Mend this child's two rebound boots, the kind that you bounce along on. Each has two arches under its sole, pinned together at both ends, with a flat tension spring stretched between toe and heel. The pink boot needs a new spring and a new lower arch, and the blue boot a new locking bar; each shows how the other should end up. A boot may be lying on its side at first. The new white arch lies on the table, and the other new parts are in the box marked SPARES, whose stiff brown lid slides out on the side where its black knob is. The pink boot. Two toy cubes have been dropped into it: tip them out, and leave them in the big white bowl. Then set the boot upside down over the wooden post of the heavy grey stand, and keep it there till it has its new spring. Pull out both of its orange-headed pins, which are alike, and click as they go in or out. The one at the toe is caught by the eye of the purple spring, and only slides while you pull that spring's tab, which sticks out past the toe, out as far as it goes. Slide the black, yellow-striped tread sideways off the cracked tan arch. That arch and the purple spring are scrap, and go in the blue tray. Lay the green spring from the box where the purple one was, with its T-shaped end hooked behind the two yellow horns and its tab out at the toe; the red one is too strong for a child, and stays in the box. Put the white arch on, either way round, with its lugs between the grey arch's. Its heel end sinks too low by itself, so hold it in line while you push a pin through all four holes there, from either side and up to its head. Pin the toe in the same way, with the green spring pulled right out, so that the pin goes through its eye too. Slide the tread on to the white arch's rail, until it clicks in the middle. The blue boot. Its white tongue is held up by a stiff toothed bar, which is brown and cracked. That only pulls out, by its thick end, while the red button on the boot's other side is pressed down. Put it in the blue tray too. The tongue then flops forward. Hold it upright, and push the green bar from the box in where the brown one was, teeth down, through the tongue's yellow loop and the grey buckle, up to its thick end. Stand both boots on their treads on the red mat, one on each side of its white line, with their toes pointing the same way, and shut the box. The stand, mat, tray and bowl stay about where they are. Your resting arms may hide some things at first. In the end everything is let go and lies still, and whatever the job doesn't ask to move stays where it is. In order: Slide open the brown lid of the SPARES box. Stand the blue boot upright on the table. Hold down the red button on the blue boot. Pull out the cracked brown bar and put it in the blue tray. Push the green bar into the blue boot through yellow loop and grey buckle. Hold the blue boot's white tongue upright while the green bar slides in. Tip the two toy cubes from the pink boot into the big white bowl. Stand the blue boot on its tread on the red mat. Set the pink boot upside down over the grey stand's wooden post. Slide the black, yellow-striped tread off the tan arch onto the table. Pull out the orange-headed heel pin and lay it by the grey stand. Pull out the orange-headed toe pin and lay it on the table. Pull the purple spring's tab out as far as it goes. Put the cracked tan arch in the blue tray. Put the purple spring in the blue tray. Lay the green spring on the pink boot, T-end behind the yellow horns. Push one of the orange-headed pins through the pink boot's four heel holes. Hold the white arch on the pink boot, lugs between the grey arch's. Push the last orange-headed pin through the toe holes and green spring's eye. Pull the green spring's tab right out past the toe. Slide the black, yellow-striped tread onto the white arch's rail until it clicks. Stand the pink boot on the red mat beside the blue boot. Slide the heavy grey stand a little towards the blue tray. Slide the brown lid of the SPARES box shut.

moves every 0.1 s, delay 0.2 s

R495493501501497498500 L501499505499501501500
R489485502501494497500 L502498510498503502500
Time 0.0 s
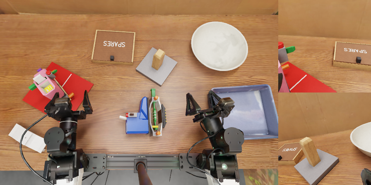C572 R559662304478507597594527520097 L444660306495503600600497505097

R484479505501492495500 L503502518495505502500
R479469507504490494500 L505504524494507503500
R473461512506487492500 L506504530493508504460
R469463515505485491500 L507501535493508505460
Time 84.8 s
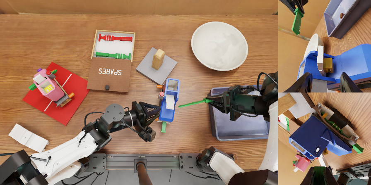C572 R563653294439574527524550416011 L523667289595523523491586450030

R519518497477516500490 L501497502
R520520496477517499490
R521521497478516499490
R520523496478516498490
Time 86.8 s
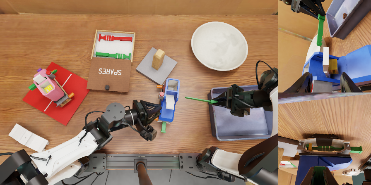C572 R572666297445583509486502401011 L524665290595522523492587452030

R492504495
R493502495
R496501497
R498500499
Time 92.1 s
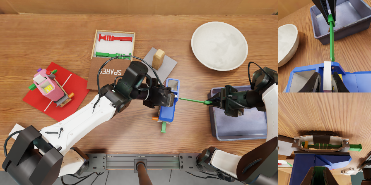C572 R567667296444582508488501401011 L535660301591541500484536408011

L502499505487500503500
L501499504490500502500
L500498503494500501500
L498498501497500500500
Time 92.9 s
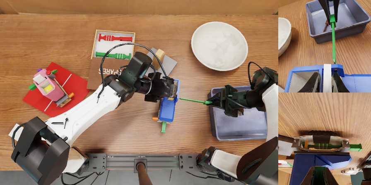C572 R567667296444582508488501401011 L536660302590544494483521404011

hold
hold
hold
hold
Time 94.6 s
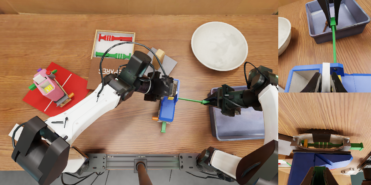C572 R564667297444582507488501401011 L535660303590544493483520403008

R493499501499501501490
R492499501
R492500501
R492500501
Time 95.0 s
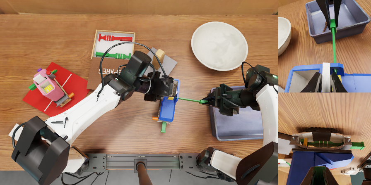C572 R563667297444582507489501401011 L535660303590544493483520403008

R493499501
R493499501
R493499501
R492500500
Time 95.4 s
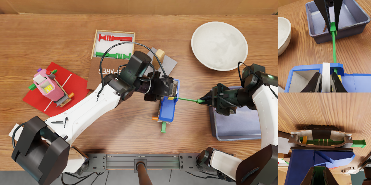C572 R560667298444582507489501401011 L535660303590544493483520403008

R493500500
R493500500
R493500501
R493500501
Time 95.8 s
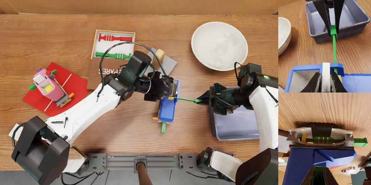C572 R557667298444582507488501401011 L535660303590544493483520403008

R494500501500500500490
R496500501
hold
hold
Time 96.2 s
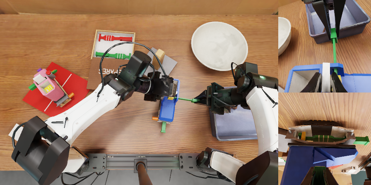C572 R555667298444582507489501401011 L535660303590544493483520403008

hold
hold
R497500500499501501490 L503500496500501499493
R494499500 L506499492500502499493
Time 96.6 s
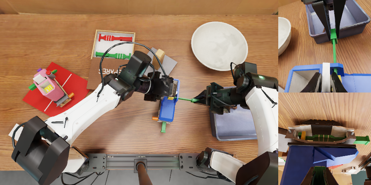C572 R555667299444582507489501401011 L535660303590544493483520403008

R492499500 L505500492
R492499501 L504500494
R492499501 L504499494
R491499501498501501490 L504499494
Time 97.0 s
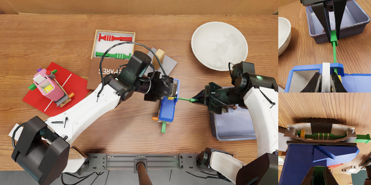C572 R553666299443582507489501401011 L535660303590544493483520403008

R489499500 L504499494
R488498501499501502490 L505499493500502499493
R486497501499501503490 L505499493
R484497501499501504490 L504498493499503499493
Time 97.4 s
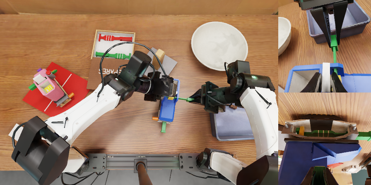C572 R550666299443582506489500401011 L535660303590544493483519403008

R483496501500501504490 L500499497
R483496501499501504490 L498498500499501498493
R487497501499501502490 L499498499
R489498502500501501490 L499498499
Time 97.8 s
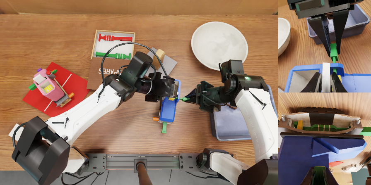C572 R546667300442582506489500401011 L536660302590544493483520403008

R490497502 L499498498
R490497501 L499498498
R493497501 L500498498
R492496501500500502490 L500498497
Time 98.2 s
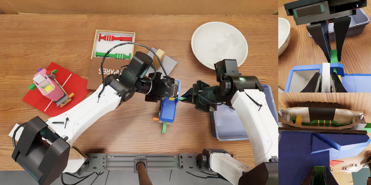C572 R543667300443582506489500401011 L536660302590544493483519403008

R489495500500498504490 L500498497
R489495500500498505490 L501498497
R489495500500498505490 L501498496
R490495499500498505490 L502498496
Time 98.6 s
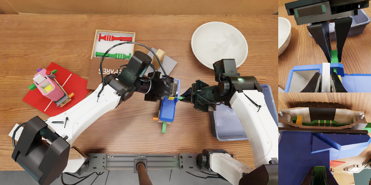C572 R542667301444582507488500401011 L535659303590543493483519403008

R490495499500498505490 L502499496
R490495499500498505490 L502498496
R490495499500498505490 L502498496
R490495499500498505490 L502498496
R490495499500498505490 L502499496
R490495499500498505490 L501499497
R500495506501501502490 L499500499500500500493
R509496512502504500490 L496501502501499501493
R509498509501503499490 L496501501501499501521
R507501505501502498490 L496501501501499501521
R506501504501501497534 L495489502503499499515
R506501504501501497534 L493480505506499499500
R509495507503501497523 L490473507506497500500
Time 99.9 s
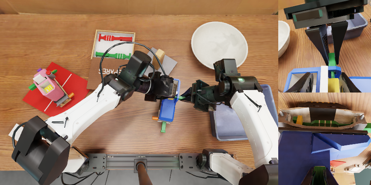C572 R542666301443582508487500401016 L536658302591541490481519404028

R512490510505500497500 L489468509505496501500
R513483509505500499500 L480471512502488503500
R512476508506498500500 L470478514499481505500
R512475502503498500500 L461485513496474505500
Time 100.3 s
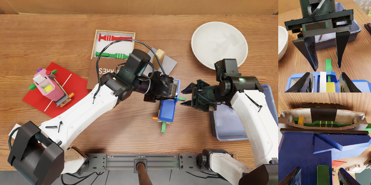C572 R543666301444582508486501401044 L535653300591539488480517404028

R512476497501498500500 L456494513493470506500
R509482500502498500500 L452504513491467507540
R506487506505498499500 L451506515490466508540
R504490507505498499500 L450508515490465508540
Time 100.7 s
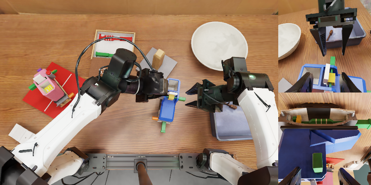C572 R546661299443582505486497401044 L526643300593537502496515401038

R504490507504499499500 L449509516491464508528
R504490507504499499500 L448510515491464507516
R504491507504499499500 L447510515491464507500
R504494505503499500500 L446510515491464507500
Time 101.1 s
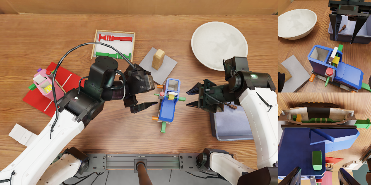C572 R546660299443582506487498401044 L515641300589540523522506403093

R503497502 L446511514491464507500
R501499501 L445512513492464507500
L444513512492464506500
L443506513493464506500
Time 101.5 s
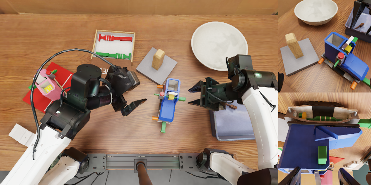C572 R547658300443582508488501401044 L503640301579544542548498412095

L443499514494464505500
L443499513495465505500
L442497512496465505500
L442496510496465505500
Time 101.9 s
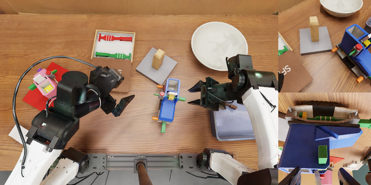C572 R547658300443582508488501401044 L491640303565550558570491429095

L442496509496465505500
L441496508496465506500
L441497506496465506500
L440499506496465507500
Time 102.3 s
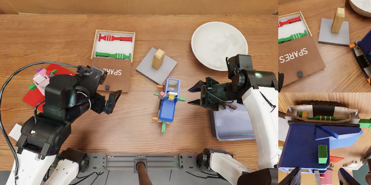C572 R547658300443582508488501401044 L479641304548555568586487451095

L440501505495465507500
L439501503494465507500
L439501502494465507500
L439501501494466507500
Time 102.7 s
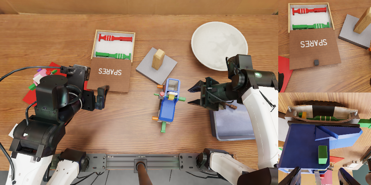C572 R547658300443582508488501401044 L465643306525562574597484481095

L439503500494466508500
L439504498493466508500
L440504496493466508500
L439505495493466508500
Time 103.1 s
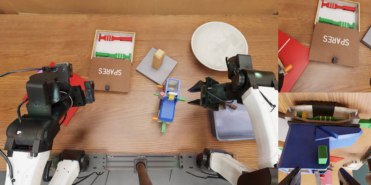C572 R547658300443582508488501401044 L454645307507567574598484506095

L439506494493467509500
L439506493493467509500
L439506492492467509500
L445511490491470509500
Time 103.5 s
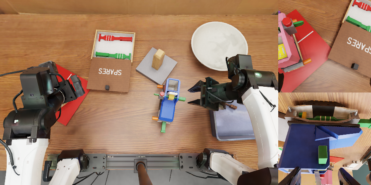C572 R547658300443582508488501401044 L440650309487573567593486534095

L452513488491475510500
L459512487492479510500
L464512487492482510500
L468513487492485509500
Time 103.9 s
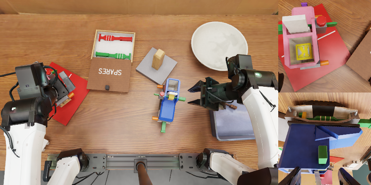C572 R547658300443582508488501401044 L429655310473578556583489555095

L474514488492489508500
L478514490493493508500
L481514491493495507500
L483513490492496507500
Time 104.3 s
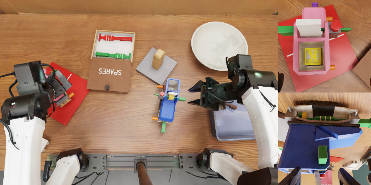C572 R547658300443582508488501401044 L425657310468579553578491561095

L483510491493495507500
L482508493495495508500
L480507494496495508500
L481508492495495507500
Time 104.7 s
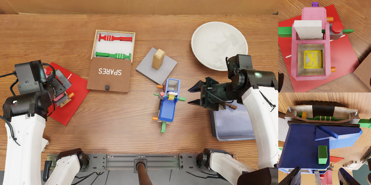C572 R547658300443582508488501401044 L425659312468579553578490562095

L483508489493495507500
L485508488493496507500
L485507488493496507500
L485507488493496507500
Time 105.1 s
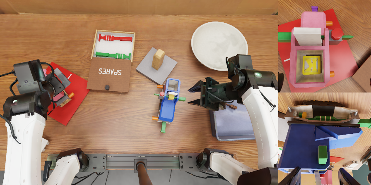C572 R547658300443582508488501401044 L423659313467577554577489563095

L485507488493495507500
L486506489493496507500
L488504490495496507500
L491502492496497505500
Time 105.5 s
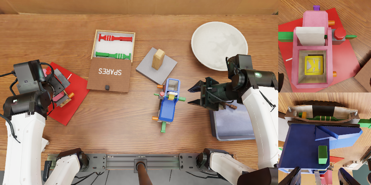C572 R547658300443582508488501401044 L422660312466578552577491563095

L494500494498498504500
L496498497
L498499499
hold
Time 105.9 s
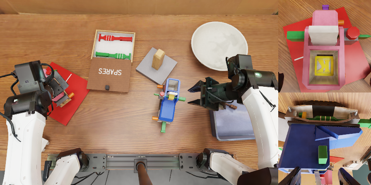C572 R547658300443582508488501401044 L420661310461578548576498565095

hold
L501498501
L501498501
L501498501
L501498501
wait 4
L500504502
L498508503499500499500
L496514505
L493519507
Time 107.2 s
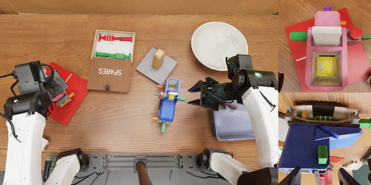C572 R547658300443582508488501401044 L419661310460578548575498566095

L496519505
L497519505497501499500
L497517506
L495517506
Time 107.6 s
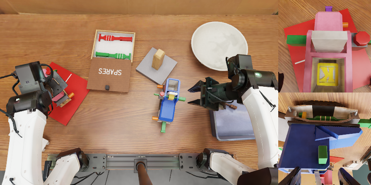C572 R547658300443582508488501401044 L417665312459577548575498566095

L496517504
L497515505
L499512503
L498512504499501499500
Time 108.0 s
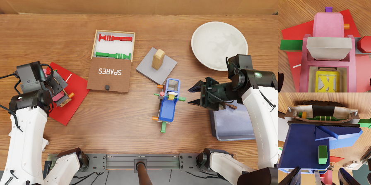C572 R547658300443582508488501401044 L416668314459577548575498567095

L497511505
L497512505
L499511503
L500509502
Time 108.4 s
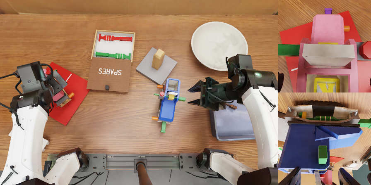C572 R547658300443582508488501401044 L415669315458577549575498567095

L500508502
L500507502
L501506500
L501503500
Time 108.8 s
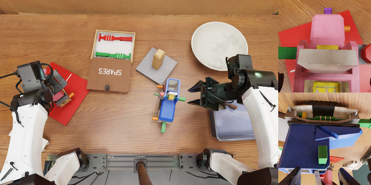C572 R547658300443582508488501401044 L414671316459577549575498566095

hold
hold
hold
L500500500501500500460
L500500500501500500460
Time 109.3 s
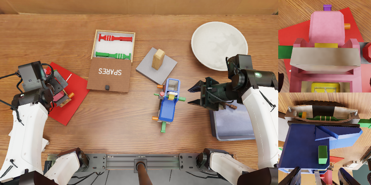C572 R547658300443582508488501401044 L415672316460578548575498566095

L500500500500500500460
L500499500501500501460
L500498500501500501460
L500498500501500500460
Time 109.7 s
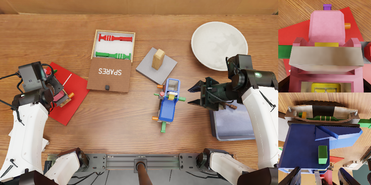C572 R547658300443582508488501401044 L415672316460578548575498566054

L500499500500500500460
L497482505505499502490
L494466510509499504490
L495461510509499504490
L495456510508499504490
L495460509507499503490
